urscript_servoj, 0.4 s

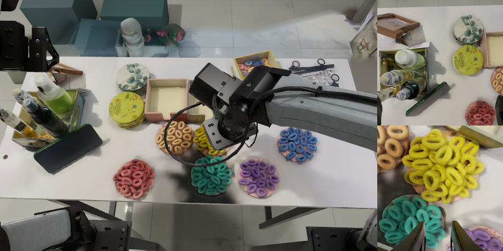R joints 54 106 80 -56 1 29, 223 -6 96, 11 12 -99, 43 -90 -6, 24. L joints 13 76 98 -84 7 12, 273 352 325, 49 -1 -87, -1 -100 0, 98. Camera -23 52 679, 43 4 -90, 3 -100 -2
servoj([0.9476, 1.8441, 1.4015, -0.9695, 0.0227, 0.5119]) # right
rq_move(193) # right
servoj([0.2270, 1.3296, 1.7157, -1.4600, 0.1185, 0.2054]) # left
rq_move(0) # left

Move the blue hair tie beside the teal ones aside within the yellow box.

servoj([0.6976, 2.0059, 1.5973, -0.9655, 0.0993, 0.2603]) # right
rq_move(194) # right
